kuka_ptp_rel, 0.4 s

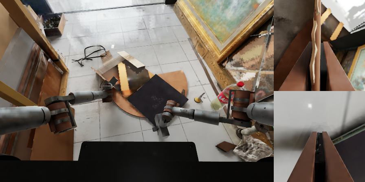R joints -59 84 18 -56 36 62 -38, 405 -148 20, 1 2 -100, 98 22 1, 0. L joints -121 -100 144 -18 28 38 -140, 756 223 81, 60 13 -79, 66 -64 40, 2. Torso joints 22. Base. Camera 154 -2 962, 53 1 -85, 1 -100 -1

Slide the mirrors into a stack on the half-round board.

L: PTP_REL {A1 1.85, A2 0.73, A3 -0.33, A4 -4.95, A5 -0.24, A6 3.88, A7 0.65}
L: GRIP(0.0)
